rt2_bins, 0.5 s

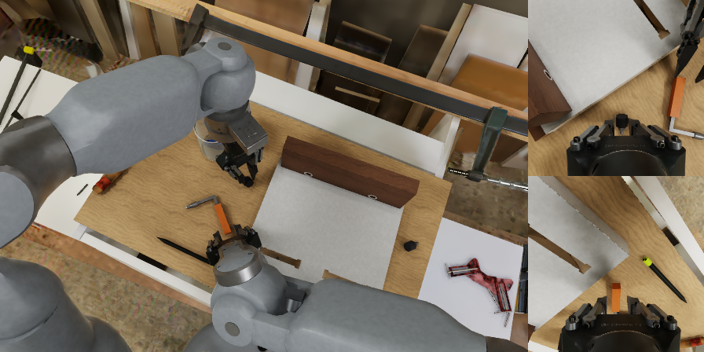R 302 159 418, 37 40 -84, -73 68 0, 29. L 420 171 401, -10 -18 -98, -87 50 0, 21. Camera 167 18 1161, 34 15 -93, 42 -91 0

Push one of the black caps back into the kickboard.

0 125 124 140 128 128 128 180 128 128 128 129 127 128 255
